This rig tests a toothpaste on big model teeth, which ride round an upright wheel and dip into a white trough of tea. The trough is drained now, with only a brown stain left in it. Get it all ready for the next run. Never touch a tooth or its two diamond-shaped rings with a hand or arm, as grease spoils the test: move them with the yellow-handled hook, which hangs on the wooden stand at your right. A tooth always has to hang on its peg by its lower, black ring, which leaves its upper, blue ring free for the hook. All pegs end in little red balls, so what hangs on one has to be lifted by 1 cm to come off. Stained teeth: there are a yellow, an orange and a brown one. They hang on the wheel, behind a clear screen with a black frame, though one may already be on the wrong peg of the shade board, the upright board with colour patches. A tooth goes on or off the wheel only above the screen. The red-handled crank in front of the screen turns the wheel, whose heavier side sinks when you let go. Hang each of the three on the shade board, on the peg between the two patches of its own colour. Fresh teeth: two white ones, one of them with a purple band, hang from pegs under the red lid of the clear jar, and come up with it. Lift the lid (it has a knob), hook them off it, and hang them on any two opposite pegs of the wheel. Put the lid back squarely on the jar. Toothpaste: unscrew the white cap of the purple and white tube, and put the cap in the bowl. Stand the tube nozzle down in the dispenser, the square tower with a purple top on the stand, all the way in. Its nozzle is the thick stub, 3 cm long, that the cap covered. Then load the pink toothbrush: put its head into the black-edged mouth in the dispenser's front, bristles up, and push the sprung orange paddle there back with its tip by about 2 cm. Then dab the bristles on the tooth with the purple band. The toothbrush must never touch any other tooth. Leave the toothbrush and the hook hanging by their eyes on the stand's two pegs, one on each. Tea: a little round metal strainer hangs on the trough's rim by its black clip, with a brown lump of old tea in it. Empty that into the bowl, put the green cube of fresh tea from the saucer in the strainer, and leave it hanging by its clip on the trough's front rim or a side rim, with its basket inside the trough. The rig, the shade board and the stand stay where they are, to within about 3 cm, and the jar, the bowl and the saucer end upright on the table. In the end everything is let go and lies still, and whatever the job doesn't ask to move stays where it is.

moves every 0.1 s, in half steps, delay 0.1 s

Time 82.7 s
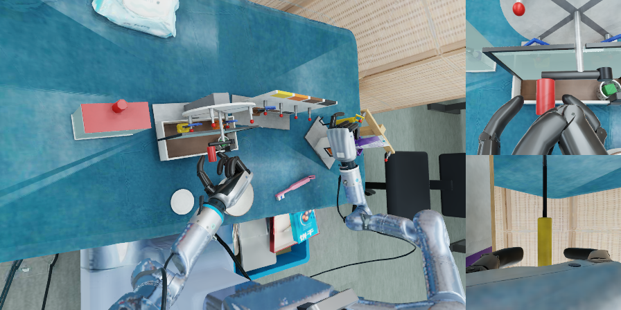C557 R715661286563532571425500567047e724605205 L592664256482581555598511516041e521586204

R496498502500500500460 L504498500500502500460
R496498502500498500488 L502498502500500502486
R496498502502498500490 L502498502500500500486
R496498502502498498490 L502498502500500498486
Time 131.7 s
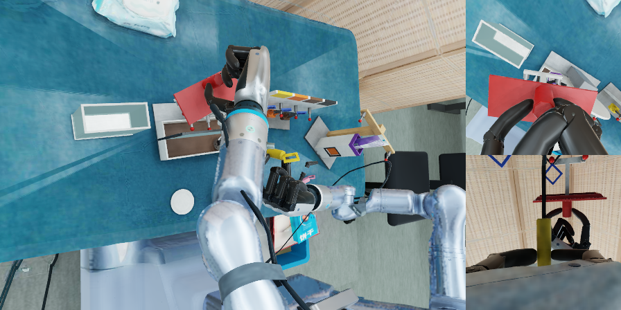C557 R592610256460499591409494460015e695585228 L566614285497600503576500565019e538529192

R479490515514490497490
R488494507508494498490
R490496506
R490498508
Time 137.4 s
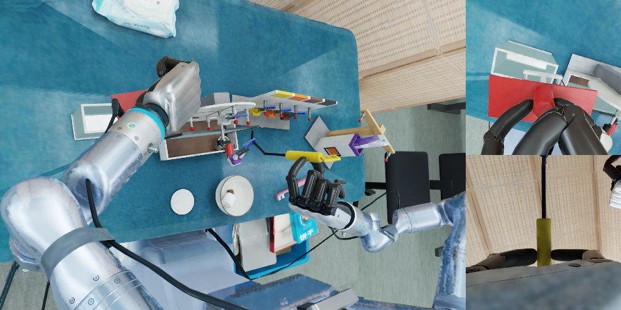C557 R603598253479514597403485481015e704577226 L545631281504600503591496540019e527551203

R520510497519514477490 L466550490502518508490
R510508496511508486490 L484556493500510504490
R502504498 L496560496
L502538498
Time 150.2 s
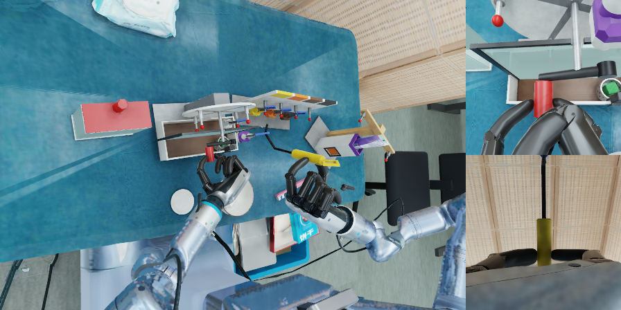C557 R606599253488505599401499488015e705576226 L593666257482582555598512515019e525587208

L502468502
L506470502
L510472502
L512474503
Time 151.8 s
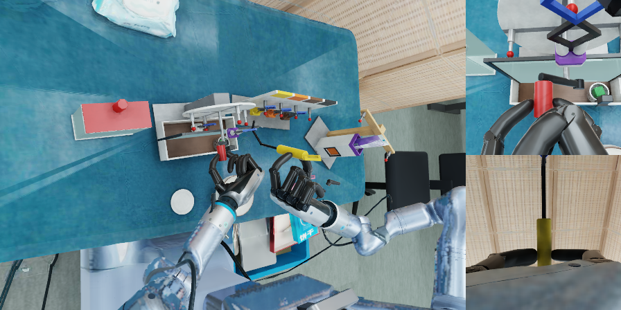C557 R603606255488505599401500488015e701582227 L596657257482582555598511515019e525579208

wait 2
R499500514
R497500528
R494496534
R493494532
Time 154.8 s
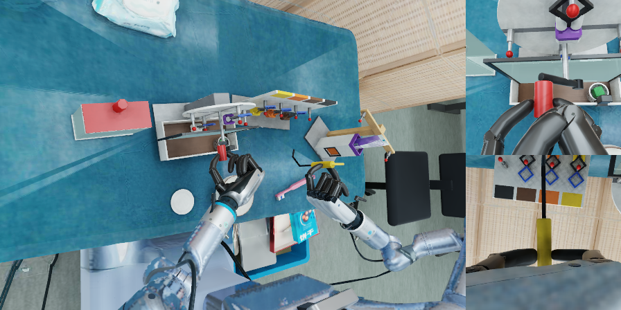C557 R653630250511529595401512508015e729577209 L596657257482582555598511515019e525579208

R566522493494510494490
R564520493494510494490
R564520495496510496490
R564522493496510496490
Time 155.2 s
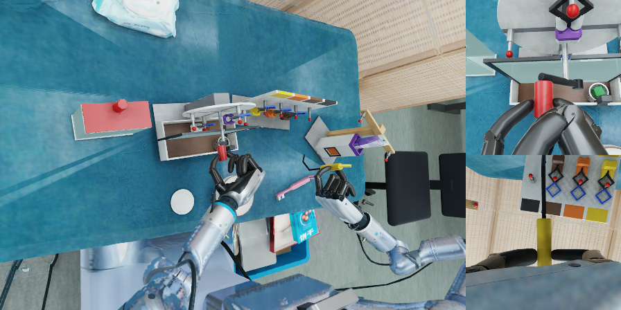C557 R666634249519533593402516514015e733575204 L596657257482582555598511515019e525579208

R566522493496510494490
R564520493496510496490
R564520495498512496490
R566522495498512496490
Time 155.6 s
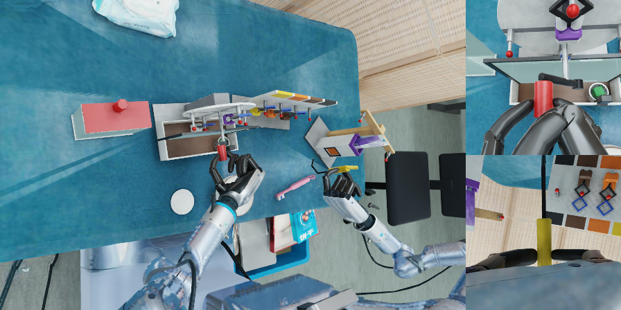C557 R679639247526535590404519521015e736574199 L596657257482582555598511515019e525579208

R566522493498512498490
R564520493500512498490
R564522495500512498490
R564522495500514498490
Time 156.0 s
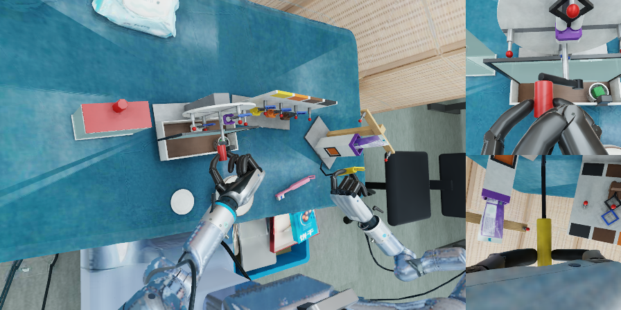C557 R692643246535535587406520529015e739576195 L596657257482582555598511515019e525579208

R564522497500514498490
R564522499502514500490
R566520501504516500490
R566520501504516500490
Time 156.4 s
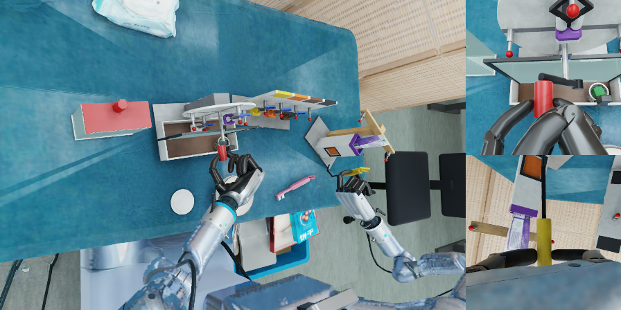C557 R706648246543534583410521538015e741580190 L596657257482582555598511515019e525579208

R566518503506516502490
R566518503506516502490
R566518507508516504490
R566518509510518504490
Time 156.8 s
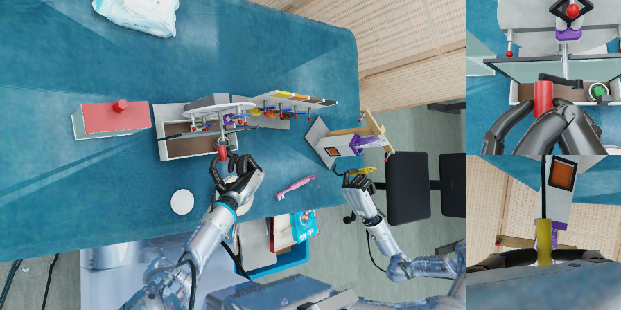C557 R719652246551533579414517549015e742587185 L596657257482582555598511515019e525579208

R563516513510518506490
R559514515510518508490
R540506510508512504490
R532506507506510504490
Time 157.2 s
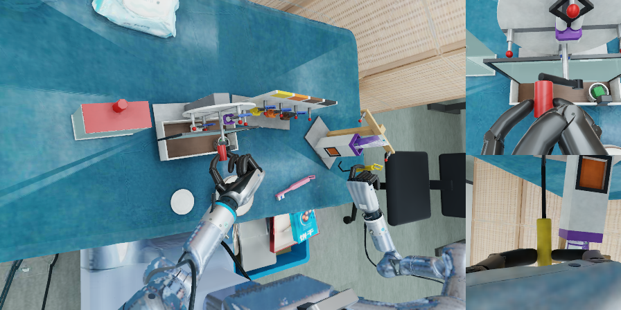C557 R731656248559531575420510559015e741595181 L596657257482582555598511515019e525579208

R536506510508510504490
R534506510508510504490
R526506509506510504490
R516502507504506502490
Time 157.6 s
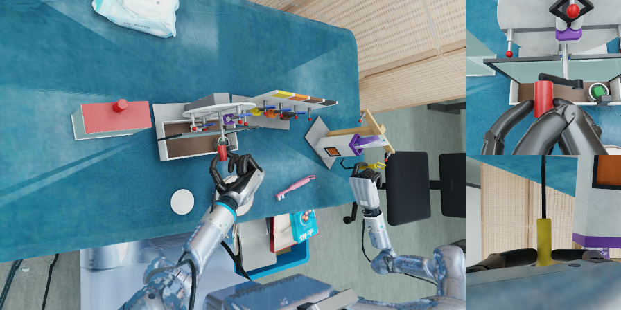C557 R737657250562530572424504564015e740600179 L596657257482582555598511515019e525579208

R514502505502504502490
R518502505502504502490
R518502505504506500490
R516500505504506500490
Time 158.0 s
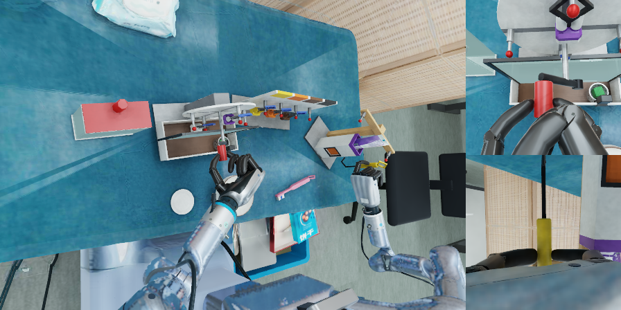C557 R740658251564530571425502567015e739602179 L596657257482581555598511515019e525579208

R514502505502504502490
R516502505504504502490
R512500503
R506498500
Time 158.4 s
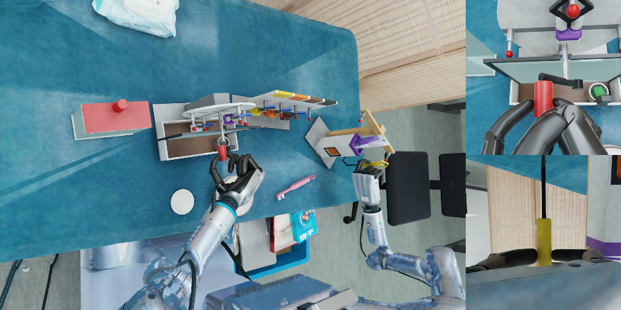C557 R743659252565529570427500568015e738604178 L596657257482581555598511515019e525579208

R504498500
hold
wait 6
R509500512
R519500523
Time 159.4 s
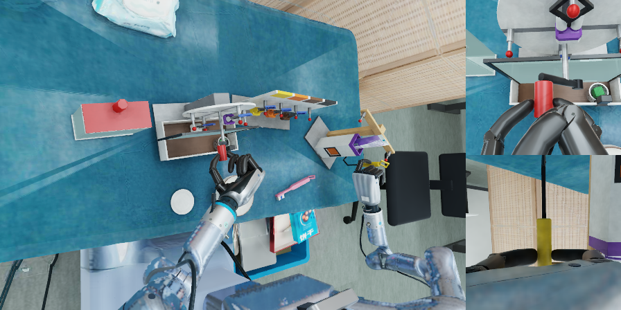C557 R744659252566529570427499569015e738605178 L596657257482581555598511515019e525579208

R523498529
R523500529
R511510519
R502518508
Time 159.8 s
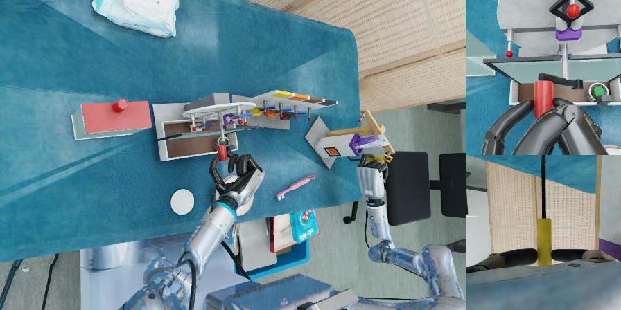C557 R748659256566529569428499569015e736607179 L596657257482581555598511515019e525579208

R496516504498500502528 L500500500500500500528
R500506502498500500528 L500500500500500500528
R500500500498500500518 L500500500500500500518
R500500500500500500505 L500504496498500500505
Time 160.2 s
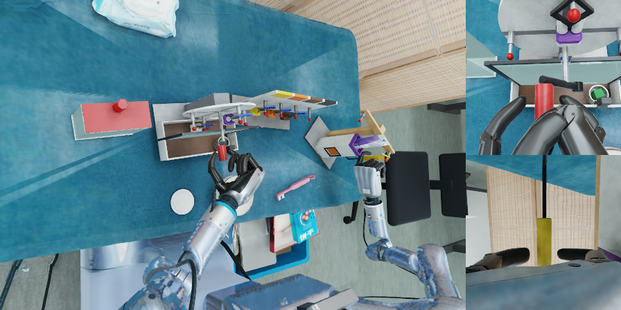C557 R748661257566530569428499569032e735609179 L596657258482581556598511515036e525579208

L500504496
L500504496
L500504496
R487494487 L505494482
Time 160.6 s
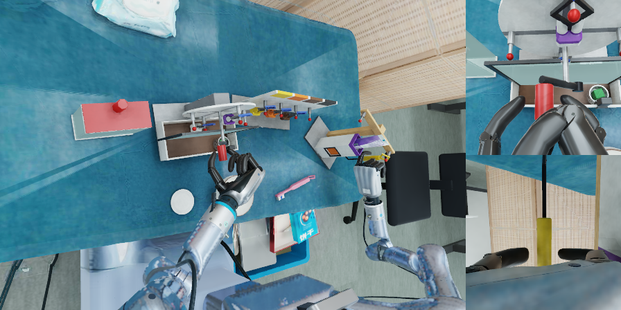C557 R748661257566529569428499569033e735609179 L596657258482581556598511515037e525579208

R475488475 L507484470
R472494463494498508500 L504486460498502496506
R474500457489500514500 L500494458500506496506
R482512461485502521500 L492508462500506506517
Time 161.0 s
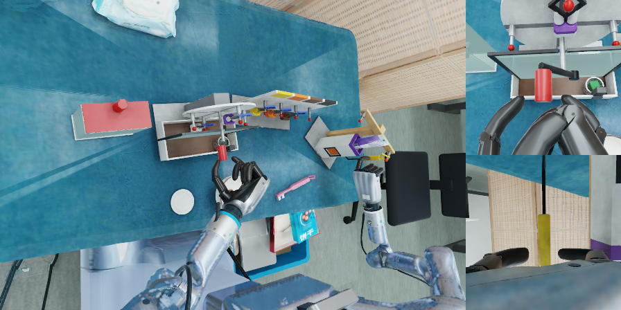C557 R744659252565533568428498569033e738604178 L597654252484581556599510513040e523579207

R489524467481502529500 L484518465499504516516
R485528473479504531500 L465526470495498520510
R477530479479504531500 L453528474491492520505
R473528485477504531500 L447530480493490518500
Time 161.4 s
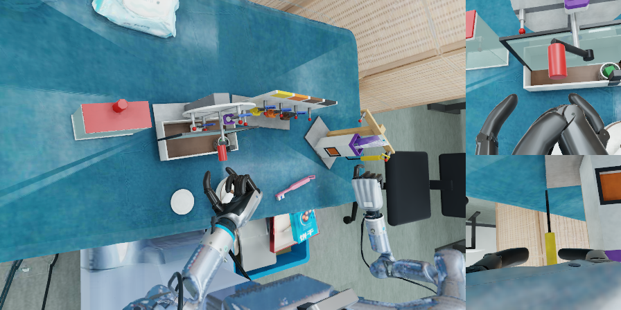C557 R740664245557555561431492572034e740599177 L592657246475579556597522512054e522578205

R469526487477506531500 L447532480493492514500
R464526490479506531500 L447532484493492514500
R462528490479504531500 L447530486495492514500
R460526492479504531500 L447532486495492512500
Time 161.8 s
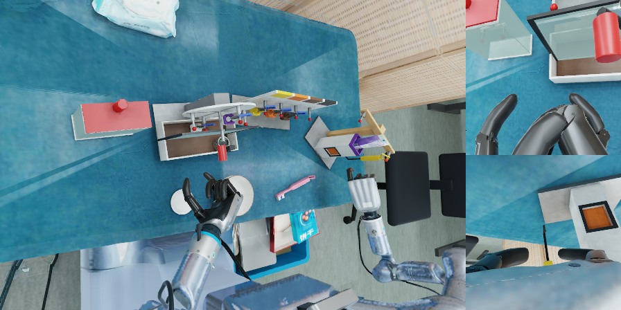C557 R733669242543576548437487576034e742594179 L581663243464577552593533516055e520578203

R460524492477506531500 L445532485495492512500
R458524494477506531500 L453528488496494510500
R460524494479506531500 L460524490496496508500
R458526492479506531500 L478514493498498506500
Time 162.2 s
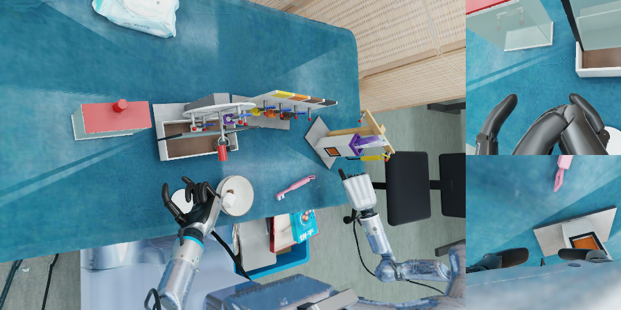C557 R725675241524591533444485582034e742591182 L571669241456576548590540520055e518578201

R458526494479504531500 L492504494
R458524494479504531500 L500502496
R458524494479506529500 L502502496
R458524492477506531500
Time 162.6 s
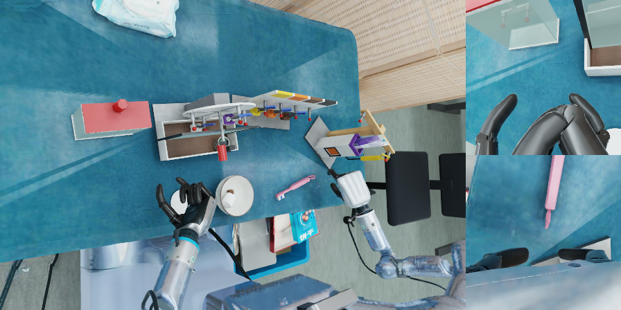C557 R716680239501598518452485586034e741589185 L569670240454575547589542520055e518578200

R458524494479506531500 L502502496
R478514499489502516500
R476514497489502514500
R472516497487502519500
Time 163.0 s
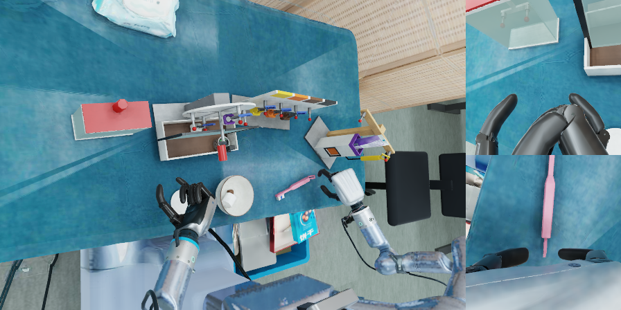C557 R709684238484598506458488590034e740589188 L570670240454575547589542520055e518578200

R472514497487502519500
R484508497494500510500
R486508497494500508500
R484508497492502510500
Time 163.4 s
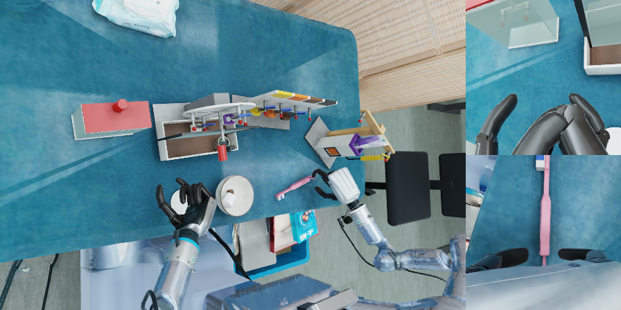C557 R705686237472596499461490592034e740589189 L570670240454575547589542520055e518578200

R484508499494500510500
R486508499494500510500
R486508497494500508500
R484508497494500508500
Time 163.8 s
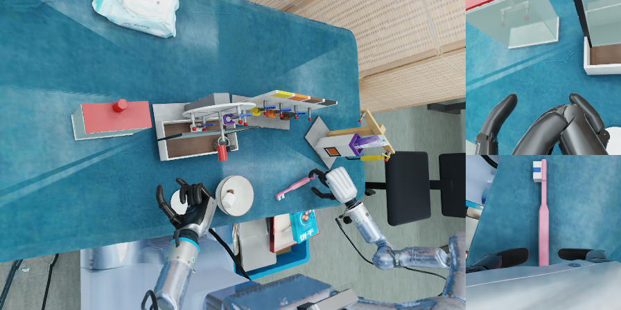C557 R703687237465594495464491593034e739590190 L570670240454575547589542520055e518578200

R488508497496500506500
R494504500
hold
hold
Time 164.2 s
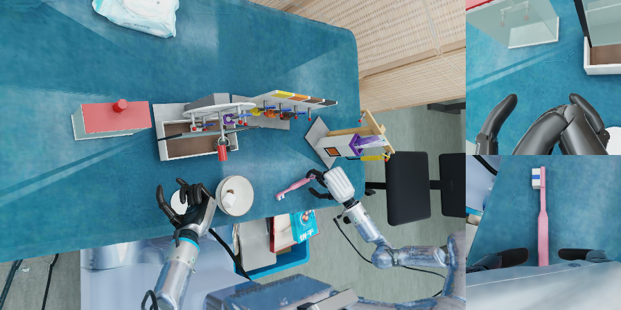C557 R701688237462592493465492593034e739591191 L570670240454575547589542520055e518578200

hold
R496512500
R496522500
R494528498
R496528498
R496530496
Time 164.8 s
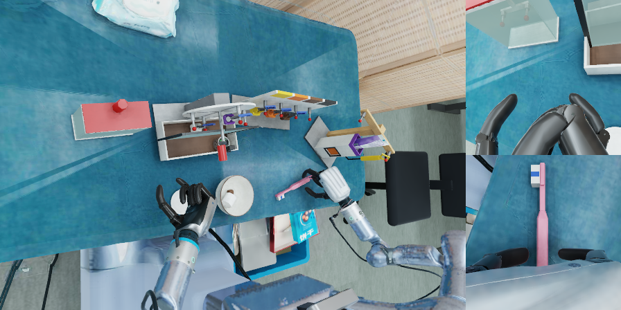C557 R700692237462592493464492593034e738594191 L570670240454575547589542520055e518578200

R496530498
R498518498498500500464
R500504498498500500464
R502500500500500500492
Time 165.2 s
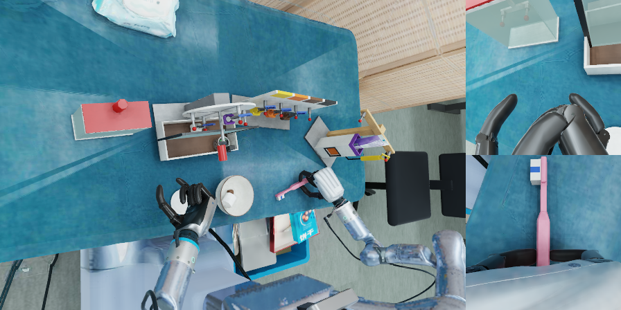C557 R699697237462592492464493593012e737599190 L570670240454575547589542520055e518578200

R502500500500500500492
R500500500500500500492
R500480498
R500462500
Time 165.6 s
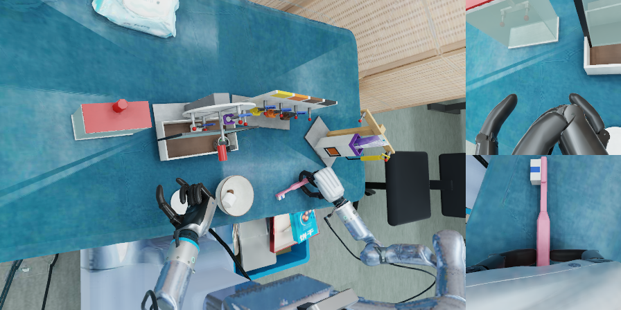C557 R699696236462592492464493593013e737597190 L570670240454575547589542520055e518578200

R502454502
R502452502
R502470502
R502490502
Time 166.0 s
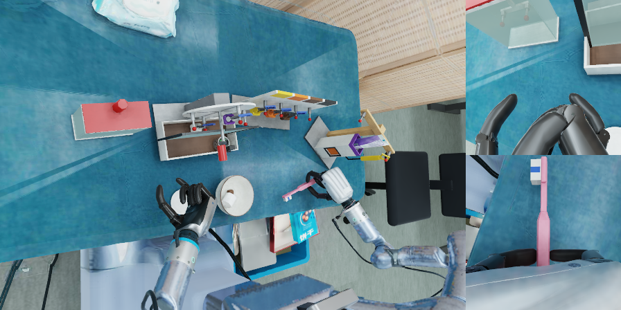C557 R699688236462592492464493593013e739590191 L570670240454575547589542520055e518578200

hold
hold
R504496500491510512492
R508494502485518523492
R514494503483520525492
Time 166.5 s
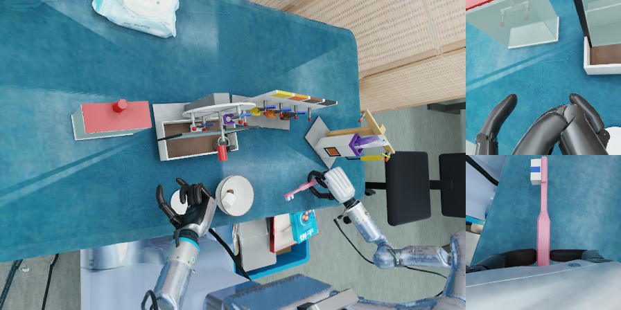C557 R699687236455589490469495595013e739588191 L570670240454575547589542520055e518578200

R514494503483518525492
R512494503481518525492
R510496500481518523492
R512496501481520523492
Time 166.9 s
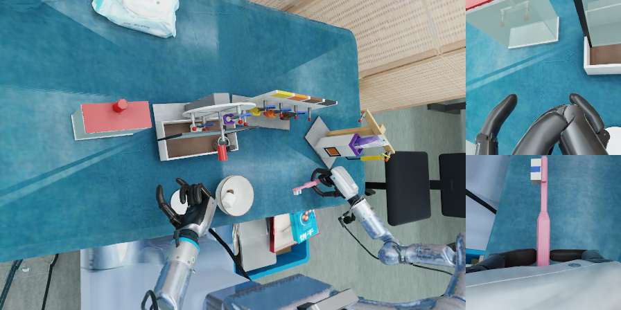C557 R701685237436576487484503599013e739585192 L570670240454575547589542520055e518578200

R512498501481520523492
R512498499481520523492
R510498498479520523492
R508500498479520521492
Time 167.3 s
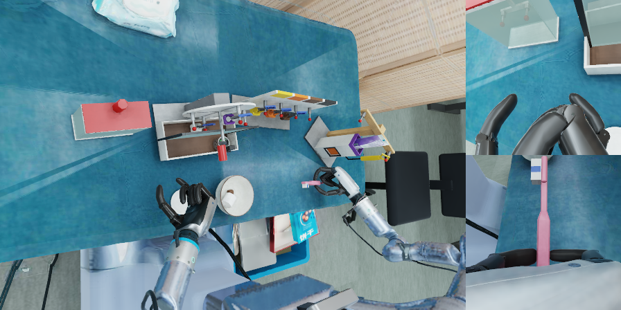C557 R703684237420559489499516599013e739583192 L570670240454575547589542520055e518578200

R506500498479518521492
R508500498477520521492
R508500498479520521492
R506500498479520521492
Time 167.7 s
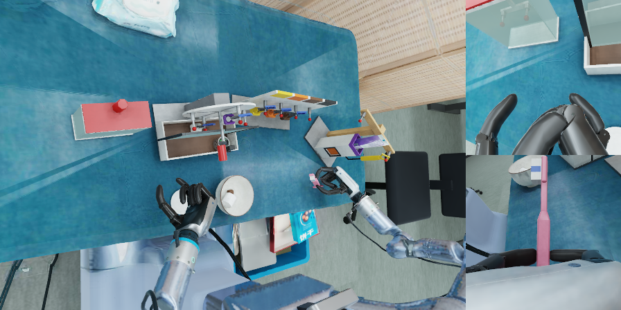C557 R704683237410543494510533594013e739581194 L570670240454575547589542520055e518578200

R506502496477520519492
R506500498477520519492
R504502496479522521492
R504502496479522519492
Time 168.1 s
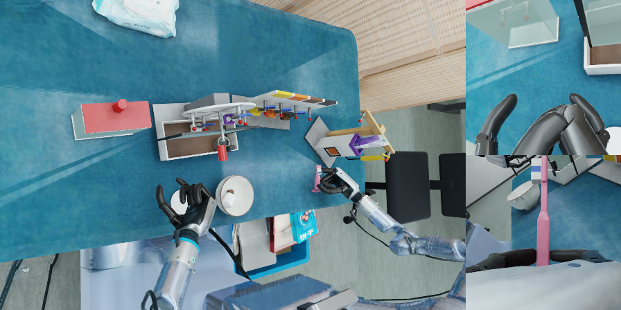C557 R705683237404526505518550585013e738579196 L570670240454575547589542520055e518578200

R504502496477520519492
R504502498477520519492
R504502496479522519492
R502502496479522519492
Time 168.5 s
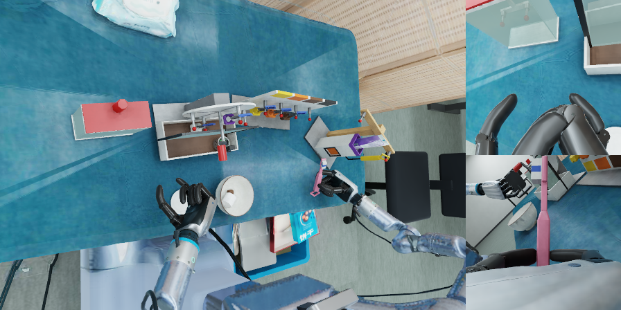C557 R705683237403512519522566571013e737578197 L570670240454575547589542520055e518578200

R502504496479522519492
R502504498479522519492
R500504496477522519492
R500502496479522517492
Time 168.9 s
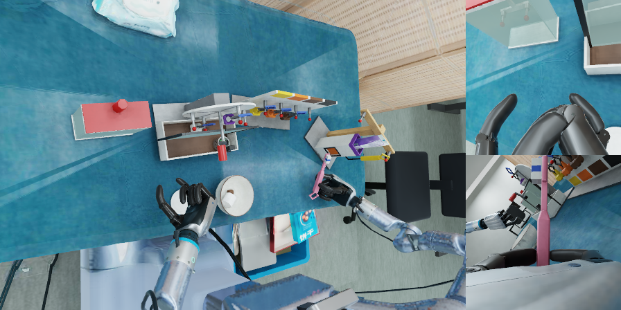C557 R706683238407501537523580555013e736578199 L570670240454575547589542520055e518578200

R500502496479522517492
R500504494479522519492
R500504496479522519492
R500502496479524519492
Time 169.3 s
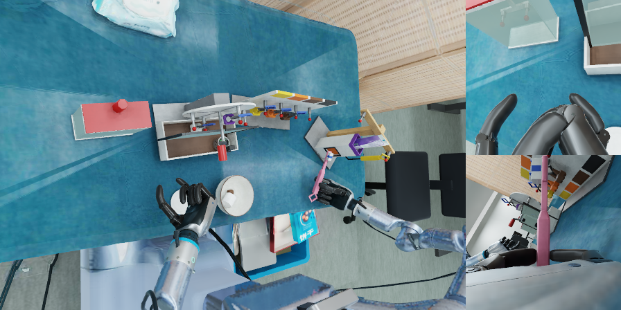C557 R706683237416495554519591537013e734578202 L570670240454575547589542520055e518578200

R498500498481524517492
R498500498481524517492
R496500498481524519492
R496502496481524519492
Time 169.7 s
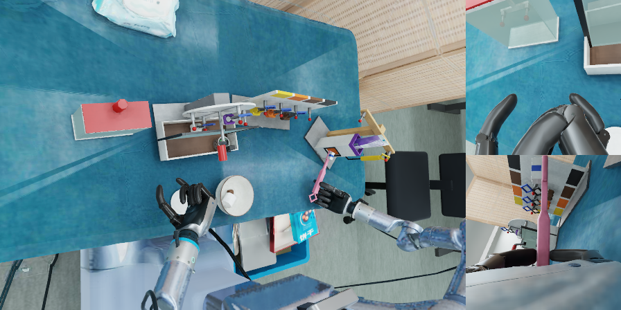C557 R706683238430494571511597520013e733578204 L570670240454575547589542520055e518578200

R498502498481526519492
R498500498481526519492
R496500498483524519492
R496500498490512510492
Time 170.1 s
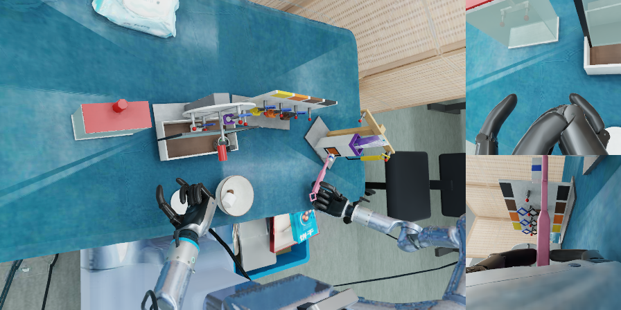C557 R706683238447495585500600505013e732579206 L570670240454575547589542520055e518578200

hold
hold
hold
hold
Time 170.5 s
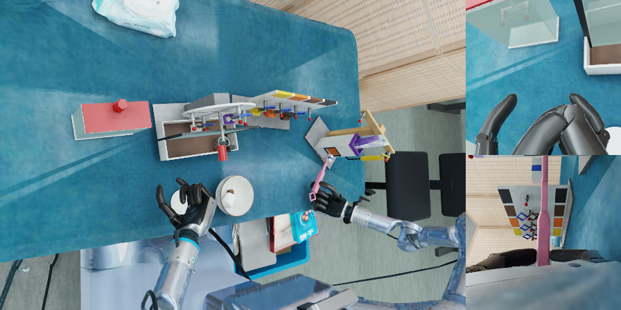C557 R706683238449497586497600502013e731579206 L570670240454575547589542520055e518578200

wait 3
R497500512502512500492
R497500526502522500492
R505500528500518502492
R515500525500508500492
R515500521
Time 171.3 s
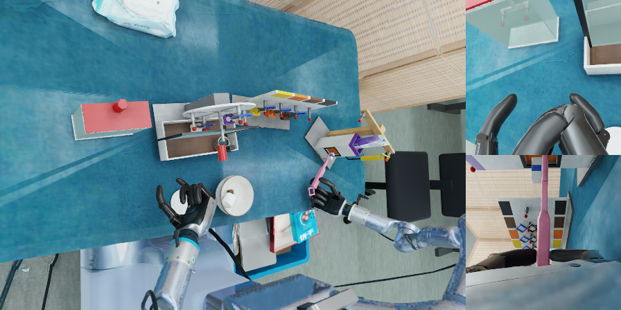C557 R707683242459496591497600503013e731578206 L570670240454575547589542520055e518578200

R511500515
R509500514
R506500510
R504498508
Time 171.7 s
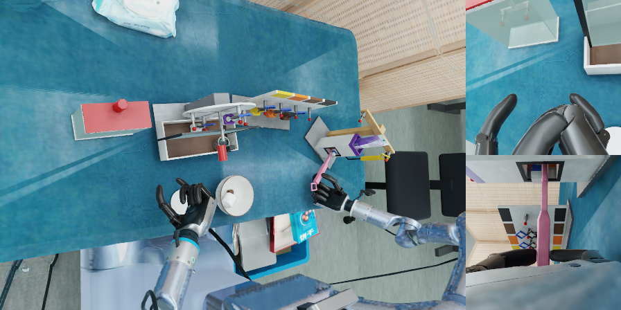C557 R709683245459497591498600503013e730579207 L570670240454575547589542520055e518578200

R506498510
R509500512
R509500512
R504500508
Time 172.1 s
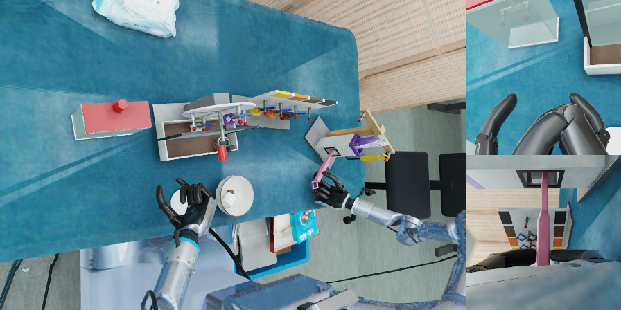C557 R711683246459497591498600503013e730579208 L570670240454575547589542520056e518578200

hold
hold
hold
hold
R489498487
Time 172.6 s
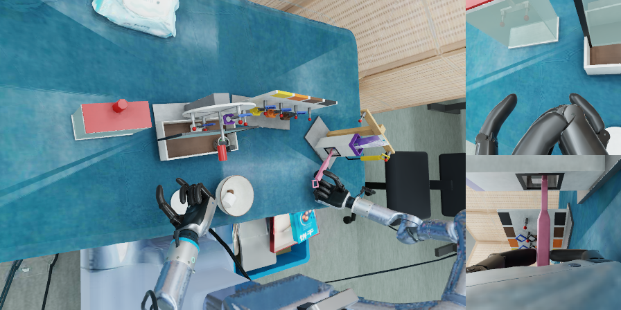C557 R711683247459496591498600503013e730579208 L570670240454575547589542520056e518578200

R475498473
R466498464498500504492
R462496464
R451486480493496512492
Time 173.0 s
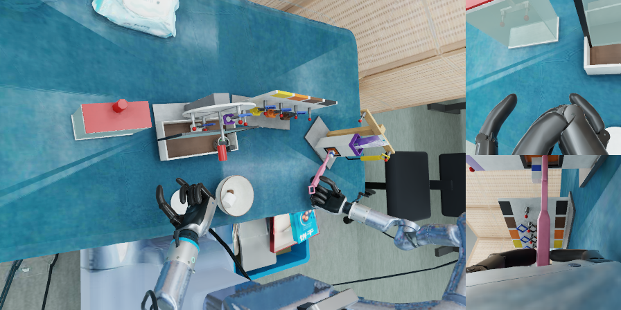C557 R705683242457496590497600503013e730578207 L570670240454575547589542520056e518578200

R446480496487496521492
R436470505491488522492
R436468505489488522492
R460480502493492514492
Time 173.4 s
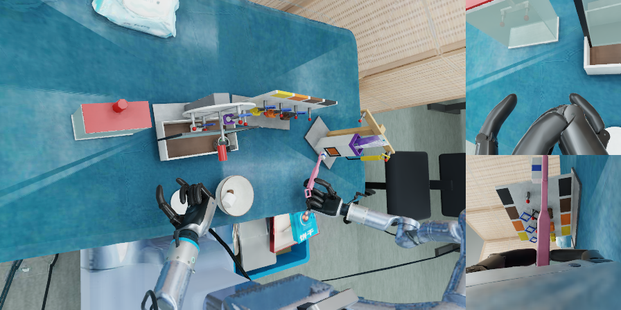C557 R693678241455497589482598495013e728576210 L570670240454575547589542520056e518578200

R454472502495492516492
R438462501489492522492
R420444508489490528492
R420440506487492527492
